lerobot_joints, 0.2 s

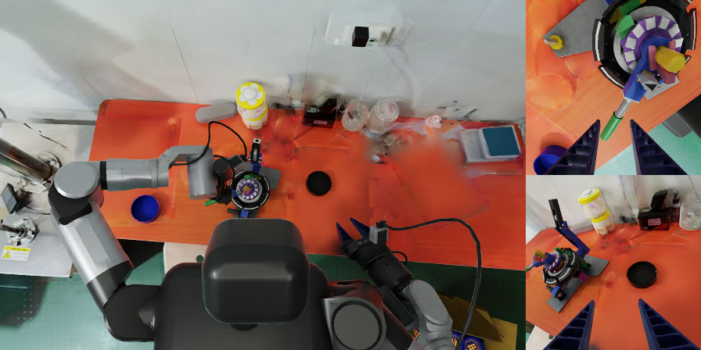R joints 66 -54 -16 -139 28 -17 -4, 226 -279 214, 82 42 -39, 32 -90 -29, 50. L joints -92 57 -87 -116 82 69 54, 335 94 166, 11 -9 -99, -74 -67 -3, 35. Camera 41 -34 1244, 31 0 -95, -1 -100 0
{"right_j1.pos": 66.2, "right_j2.pos": -53.8, "right_j3.pos": -15.9, "right_j4.pos": -138.7, "right_j5.pos": 28.0, "right_j6.pos": -17.2, "right_j7.pos": -3.9, "right_grip.pos": 48, "left_j1.pos": -91.9, "left_j2.pos": 56.7, "left_j3.pos": -86.5, "left_j4.pos": -115.6, "left_j5.pos": 81.6, "left_j6.pos": 68.6, "left_j7.pos": 54.4, "left_grip.pos": 34}

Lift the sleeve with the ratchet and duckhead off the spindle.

{"right_j1.pos": 66.2, "right_j2.pos": -53.8, "right_j3.pos": -15.9, "right_j4.pos": -138.7, "right_j5.pos": 28.0, "right_j6.pos": -17.2, "right_j7.pos": -3.9, "right_grip.pos": 49, "left_j1.pos": -90.2, "left_j2.pos": 59.0, "left_j3.pos": -84.9, "left_j4.pos": -116.3, "left_j5.pos": 82.9, "left_j6.pos": 66.2, "left_j7.pos": 47.9, "left_grip.pos": 35}
